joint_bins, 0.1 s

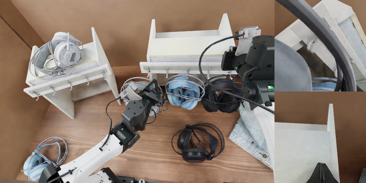R joints 3 82 91 -28 0 -1, 446 -232 426, 95 4 -32, 4 -100 1, 0. L joints -39 70 45 24 -25 -56, 364 56 332, 98 -22 -3, -10 -56 82, 42. Camera -9 -15 859, 53 20 -82, 11 -98 -17

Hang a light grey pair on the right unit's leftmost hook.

128 127 127 129 128 128 0 130 131 131 127 130 128 0
